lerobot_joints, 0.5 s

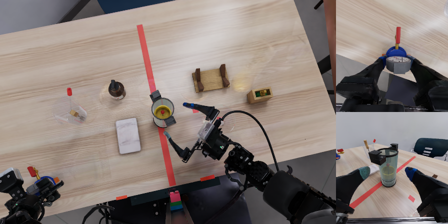R joints 3 24 -46 53 14 9 48, 269 -36 98, 72 69 -5, 69 -72 0, 87. L joints 37 -57 2 91 -72 17 23, 167 357 58, 40 14 -91, 36 -93 1, 44. Camera 148 15 779, 21 -5 -98, -21 -98 1
{"right_j1.pos": 2.9, "right_j2.pos": 24.1, "right_j3.pos": -45.7, "right_j4.pos": 53.0, "right_j5.pos": 14.1, "right_j6.pos": 9.5, "right_j7.pos": 48.2, "right_grip.pos": 93, "left_j1.pos": 37.4, "left_j2.pos": -57.3, "left_j3.pos": 1.8, "left_j4.pos": 90.8, "left_j5.pos": -72.2, "left_j6.pos": 16.9, "left_j7.pos": 22.7, "left_grip.pos": 47}

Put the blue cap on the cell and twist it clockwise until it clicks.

{"right_j1.pos": 8.5, "right_j2.pos": 18.6, "right_j3.pos": -46.7, "right_j4.pos": 47.0, "right_j5.pos": 13.0, "right_j6.pos": 9.7, "right_j7.pos": 46.0, "right_grip.pos": 83, "left_j1.pos": 30.4, "left_j2.pos": -59.2, "left_j3.pos": 9.9, "left_j4.pos": 104.5, "left_j5.pos": -65.0, "left_j6.pos": 25.2, "left_j7.pos": 29.1, "left_grip.pos": 0}
